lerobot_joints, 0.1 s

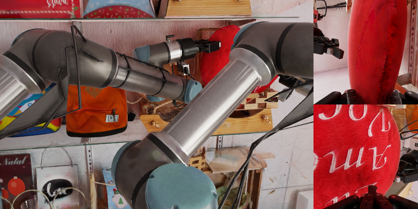R joints 20 -36 51 33 -31 -223, 532 -628 306, 69 62 37, -67 74 0, 0. L joints 37 -34 54 -208 -114 -1, 588 -514 355, 22 -97 14, 97 23 4, 44. Camera -362 -128 432, 94 -15 -30, -16 -99 0
{"right_j1.pos": 19.8, "right_j2.pos": -36.4, "right_j3.pos": 50.6, "right_j4.pos": 33.0, "right_j5.pos": -30.6, "right_j6.pos": -222.7, "right_grip.pos": 0, "left_j1.pos": 36.8, "left_j2.pos": -34.0, "left_j3.pos": 53.9, "left_j4.pos": -208.5, "left_j5.pos": -113.8, "left_j6.pos": -1.1, "left_grip.pos": 50}

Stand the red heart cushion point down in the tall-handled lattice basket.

{"right_j1.pos": 20.0, "right_j2.pos": -36.2, "right_j3.pos": 50.3, "right_j4.pos": 33.2, "right_j5.pos": -30.4, "right_j6.pos": -222.9, "right_grip.pos": 0, "left_j1.pos": 37.0, "left_j2.pos": -34.0, "left_j3.pos": 53.9, "left_j4.pos": -208.4, "left_j5.pos": -113.9, "left_j6.pos": -1.1, "left_grip.pos": 6}
